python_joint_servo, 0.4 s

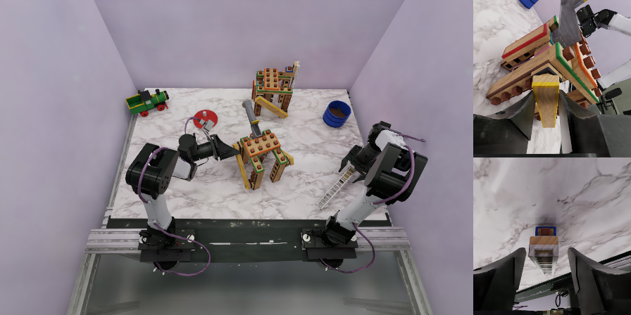R joints -29 102 68 -54 -1 18, 253 -430 52, 1 -1 -100, -73 -69 0, 65. L joints -18 105 33 73 52 -52, 315 50 138, 35 -94 0, -56 -21 80, 31. Camera -161 69 939, 48 -3 -87, -1 -100 2
right.servo_j([-0.502, 1.774, 1.179, -0.949, -0.012, 0.309])
right.gripper.move(0.065)
left.servo_j([-0.312, 1.841, 0.568, 1.267, 0.910, -0.915])
left.gripper.move(0.031)

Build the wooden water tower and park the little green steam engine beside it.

right.servo_j([-0.499, 1.790, 1.175, -0.931, -0.007, 0.311])
left.gripper.move(0.000)
